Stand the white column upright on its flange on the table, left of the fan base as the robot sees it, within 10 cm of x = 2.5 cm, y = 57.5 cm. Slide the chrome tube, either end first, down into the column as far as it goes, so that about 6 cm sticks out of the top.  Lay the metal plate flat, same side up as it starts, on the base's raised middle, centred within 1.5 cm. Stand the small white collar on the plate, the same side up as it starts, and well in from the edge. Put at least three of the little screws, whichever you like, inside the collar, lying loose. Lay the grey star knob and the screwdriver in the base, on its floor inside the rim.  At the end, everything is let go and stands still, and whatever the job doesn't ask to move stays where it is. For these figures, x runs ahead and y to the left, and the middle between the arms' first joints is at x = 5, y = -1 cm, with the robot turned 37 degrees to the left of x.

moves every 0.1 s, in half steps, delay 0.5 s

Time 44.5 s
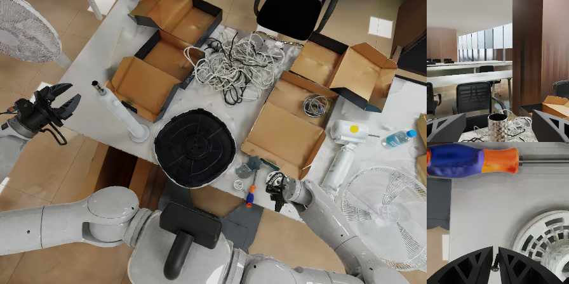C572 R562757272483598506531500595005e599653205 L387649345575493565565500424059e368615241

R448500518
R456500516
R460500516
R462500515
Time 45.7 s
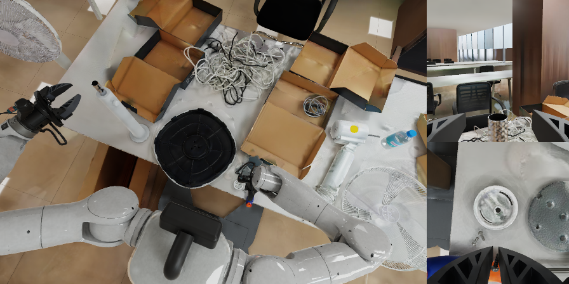C572 R536756282482598505527500596005e596657229 L387649345575493565565500424059e368615241

R491502504
R494502503
R498502500e499490506
Re499490504
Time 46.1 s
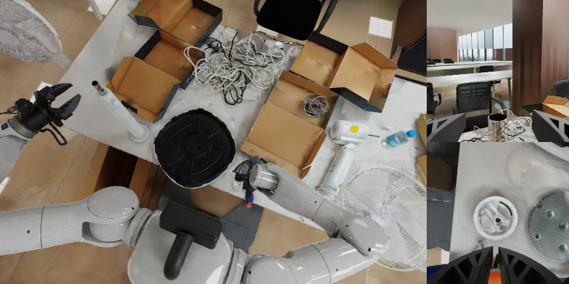C572 R534756283482598504526500596005e595657232 L387649345575493565565500424059e368615241

hold
hold
hold
hold
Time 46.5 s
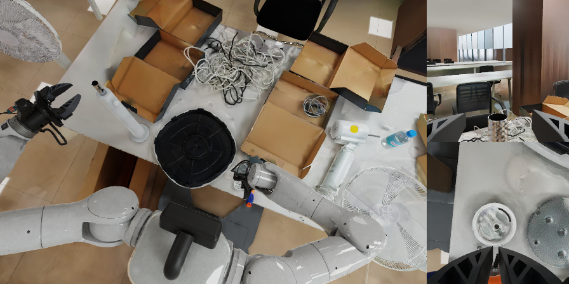C572 R533756284482598504527501596005e595657233 L387649345575493565565500424059e368615241

hold
hold
hold
R491520506
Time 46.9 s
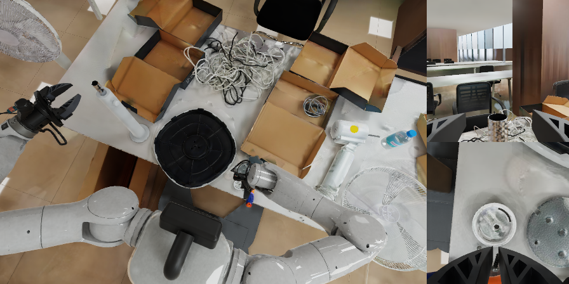C572 R533756284482598504526501596005e595657234 L387649345575493565565500424059e368615241

R481536510
R476538504
R481532506
R487526505
R492514501e493496516
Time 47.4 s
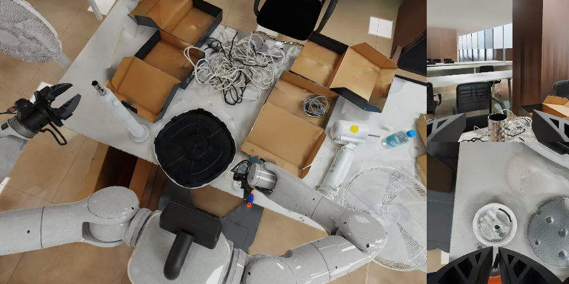C572 R532758285483598505527500596005e594658235 L387649345575493565565500424059e368615241

R494512501e495492515
R498514502
R498514500
R498512498
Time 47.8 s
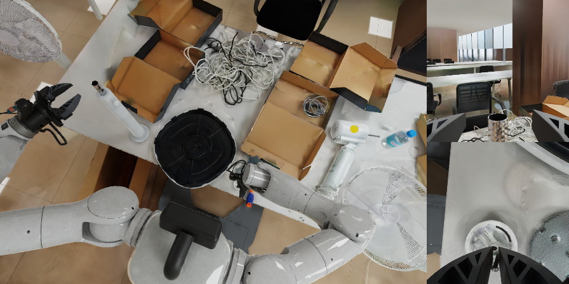C572 R529764286483598504527500596005e592661239 L387649345575493565565500424059e368615241

R498512498
R498514498
R498514498e494494511
R500508498e496490513
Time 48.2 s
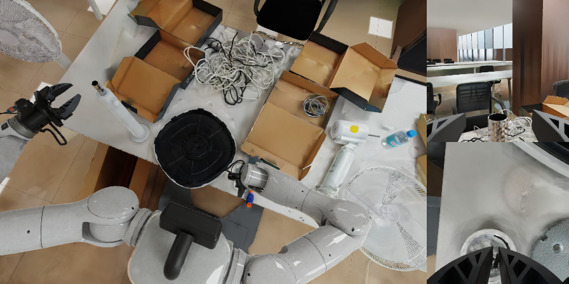C572 R528767286482598505527500596005e590662242 L387649345575493565565500424059e368615241

R502502500500498500514
R500500500500500500508
hold
hold
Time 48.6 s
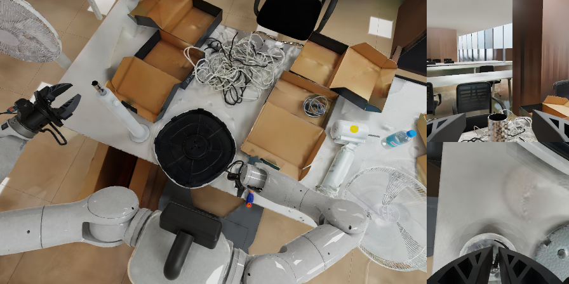C572 R527769286482598504527501596005e590662243 L387649345575493565565500424059e368615241

hold
hold
hold
hold
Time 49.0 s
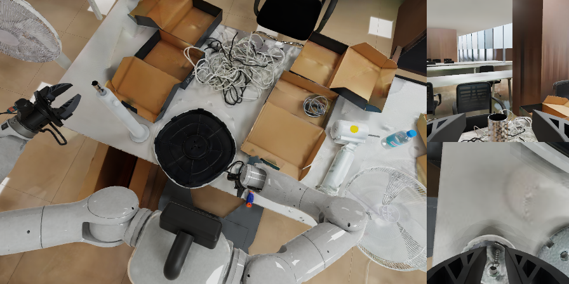C572 R527770286482598504527501596014e590661244 L387649345575493565565500424059e368615241

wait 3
R506458497
R509418494
R534436488502504500506
R556474473502508500506
R566492463500510500500
R544494476500508500500e515474459
R544500476500508500500e511476461
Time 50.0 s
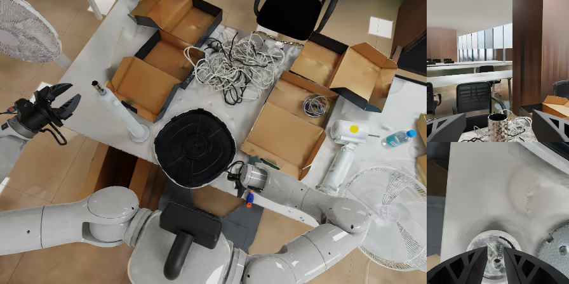C572 R528762285482598504526501596014e591658240 L387649345575493565565500424059e368615241

R557502469500506500500
R568504461498510500500
R548502473500508500500
R548502473500508500500
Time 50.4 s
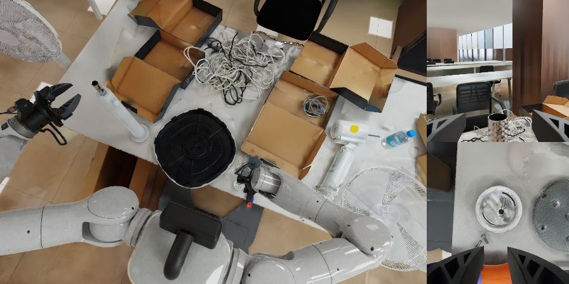C572 R538758280483598506532500595019e596652229 L387649345575493565565500424059e368615241

R555502467500508500500
R566504463500510500500
R548502475500508500500
R550502474500510500500
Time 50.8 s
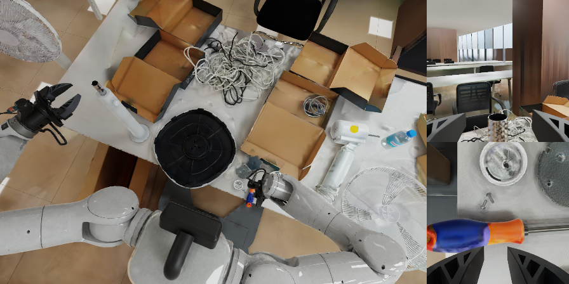C572 R549758274483598507537500593019e598649218 L387649345575493565565500424059e368615241

R559502469500508500500
R568504463498510500500
R548502475500508500500
R550504474500510500500
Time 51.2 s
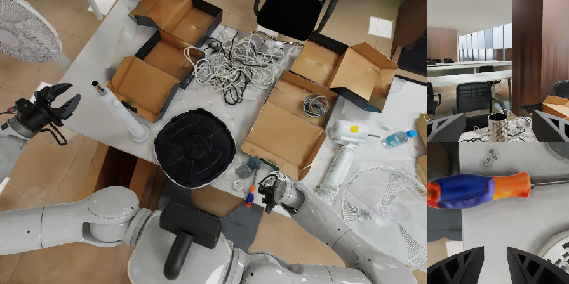C572 R560759268483598508541500591019e599649206 L387649345575493565565500424059e368615241

R557504469500510500500
R567504465500510500500
R548502475500508500500
R543502480500508498500
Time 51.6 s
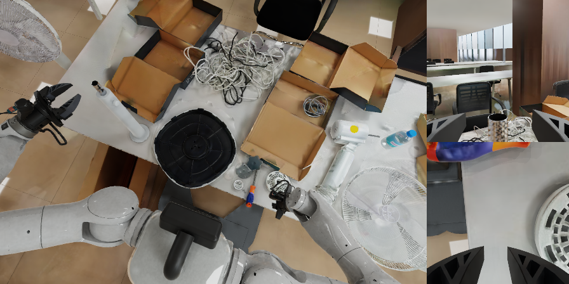C572 R571759262484598509546500589019e597651194 L387649345575493565565500424059e368615241

R539500481500506500500
R537500481500506500500
R530502486
R524502489500504500500
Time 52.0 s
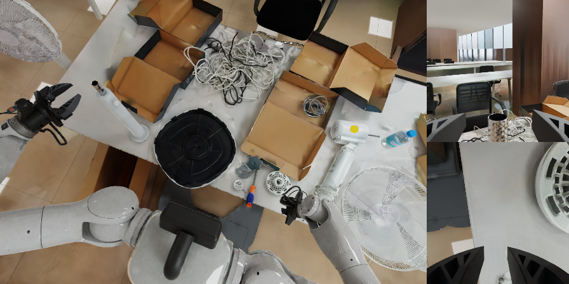C572 R582760256484598509551500586019e594653185 L387649345575493565565500424059e368615241

R520500488
R516500489
R515502491
R515502491500502500500
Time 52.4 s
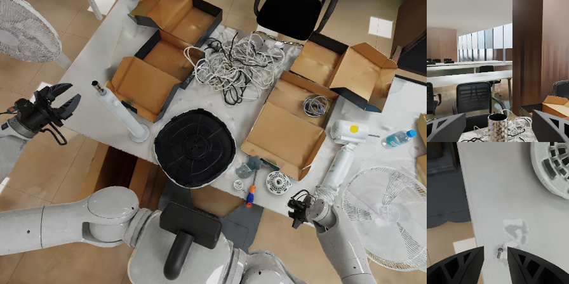C572 R588760253484598510553500585019e592654180 L387649345575493565565500424059e368615241

R513502492
R513500492500502500500
R511500492
R507502495
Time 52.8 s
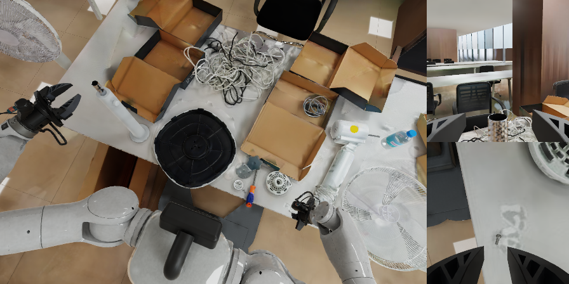C572 R591760252484598510554500584019e591655179 L387649345575493565565500424059e368615241

R504502497
hold
hold
hold
